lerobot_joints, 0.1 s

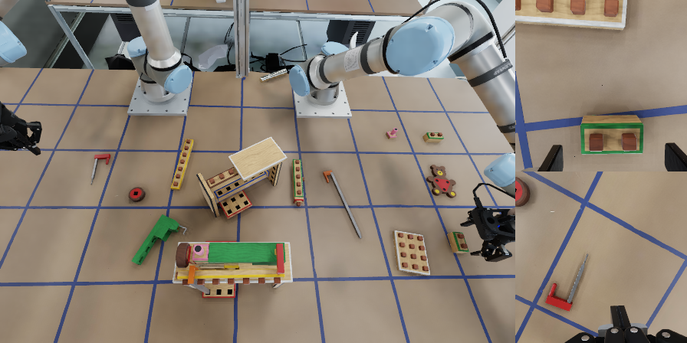R joints 49 -88 108 -111 -89 -70, 457 -587 207, 0 0 -100, 50 -87 0, 0. L joints -53 -135 -68 -67 90 133, 685 735 59, 0 0 -100, -100 10 0, 88. Camera 869 24 809, -50 5 -87, 2 100 4
{"right_j1.pos": 49.4, "right_j2.pos": -87.6, "right_j3.pos": 107.5, "right_j4.pos": -110.6, "right_j5.pos": -89.4, "right_j6.pos": -70.3, "right_grip.pos": 0, "left_j1.pos": -52.6, "left_j2.pos": -135.1, "left_j3.pos": -68.0, "left_j4.pos": -66.7, "left_j5.pos": 90.0, "left_j6.pos": 133.1, "left_grip.pos": 100}

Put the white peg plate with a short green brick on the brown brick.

{"right_j1.pos": 49.4, "right_j2.pos": -87.6, "right_j3.pos": 107.5, "right_j4.pos": -110.6, "right_j5.pos": -89.4, "right_j6.pos": -70.3, "right_grip.pos": 0, "left_j1.pos": -52.6, "left_j2.pos": -135.9, "left_j3.pos": -68.6, "left_j4.pos": -65.4, "left_j5.pos": 90.0, "left_j6.pos": 133.2, "left_grip.pos": 100}
